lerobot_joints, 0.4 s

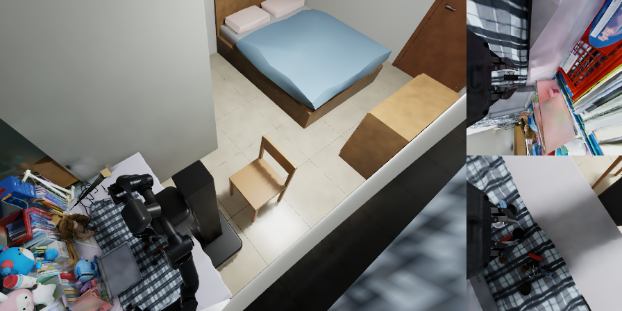R joints -35 -43 101 -127 56 34 77, 169 -87 47, -2 0 -100, 51 86 -1, 43. L joints -16 37 -21 -69 77 50 -17, 477 221 55, 46 -69 -56, -4 -65 76, 34. Camera -88 562 1846, -31 -41 -86, -80 60 0
{"right_j1.pos": -34.6, "right_j2.pos": -43.3, "right_j3.pos": 100.7, "right_j4.pos": -127.4, "right_j5.pos": 55.7, "right_j6.pos": 33.8, "right_j7.pos": 77.2, "right_grip.pos": 40, "left_j1.pos": -16.5, "left_j2.pos": 36.9, "left_j3.pos": -21.1, "left_j4.pos": -69.3, "left_j5.pos": 76.7, "left_j6.pos": 50.0, "left_j7.pos": -16.8, "left_grip.pos": 32}

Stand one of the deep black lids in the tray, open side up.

{"right_j1.pos": -34.7, "right_j2.pos": -42.7, "right_j3.pos": 101.4, "right_j4.pos": -126.1, "right_j5.pos": 55.8, "right_j6.pos": 32.9, "right_j7.pos": 76.8, "right_grip.pos": 41, "left_j1.pos": -17.9, "left_j2.pos": 36.3, "left_j3.pos": -22.1, "left_j4.pos": -66.5, "left_j5.pos": 76.0, "left_j6.pos": 50.1, "left_j7.pos": -19.4, "left_grip.pos": 19}
